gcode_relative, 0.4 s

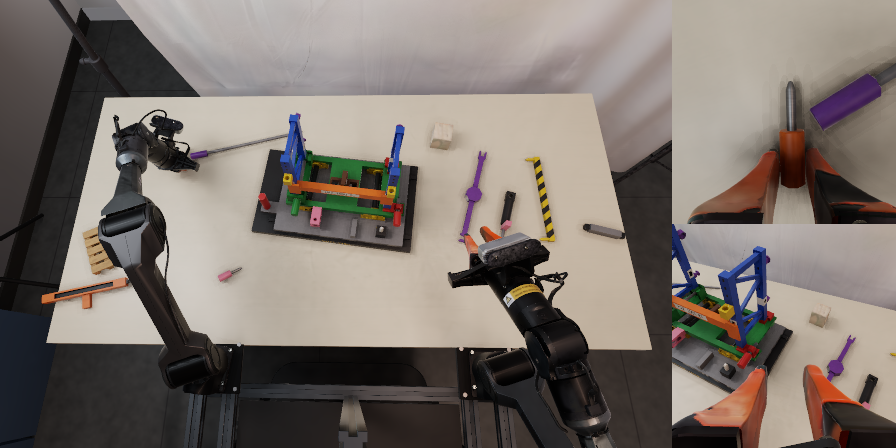R 219 -229 291, 83 23 -50, 29 -96 4, 28. L 508 453 17, 24 -3 -97, -29 -95 -4, 16. Camera 2 -3 980, 33 3 -94, 2 -100 -3

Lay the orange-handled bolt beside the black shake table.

T2 G91 G1 X0.0 Y-0.7 Z-0.1 A-0.1 B0.0 C0.0 S0.0
